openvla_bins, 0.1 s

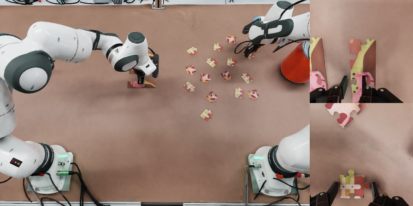R 564 -295 1200, 2 36 93, 83 -53 19, 66. L -73 -127 1142, 1 40 92, -2 92 -40, 30. Camera 1038, -2 -35 -94

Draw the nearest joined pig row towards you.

128 128 128 128 128 128 186 128 128 128 128 128 128 86
